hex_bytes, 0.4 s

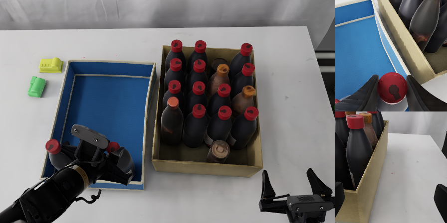R 290 699 190, -4 26 97, 100 -2 5, 100. L -121 658 241, 34 67 66, 89 -1 -45, 31. Camera 865, 1 89 46, 100 -1 0

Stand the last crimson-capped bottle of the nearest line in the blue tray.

8008008008008008000007FC8027FB80380D7F4FFF
